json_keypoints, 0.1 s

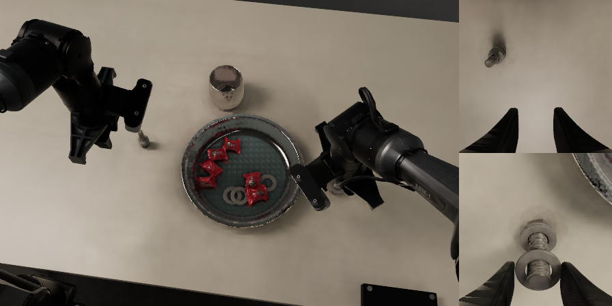R 281 -189 66, 14 -19 -97, 81 58 0, 35. L 274 228 132, -1 0 -100, -100 4 1, 27. Camera -13 -19 741, 42 6 -91, 13 -99 0
{"right": {"points": [263.7, -165.9, 183.0, 258.2, -205.0, 66.4, 303.3, -172.7, 66.6]}, "left": {"points": [275.2, 228.0, 252.0, 250.5, 228.7, 132.2, 297.8, 227.0, 131.7]}}

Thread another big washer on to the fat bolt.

{"right": {"points": [264.6, -165.3, 171.8, 261.8, -202.9, 55.3, 301.5, -174.6, 55.4]}, "left": {"points": [275.3, 228.0, 251.9, 250.9, 228.8, 132.1, 297.7, 227.0, 131.7]}}
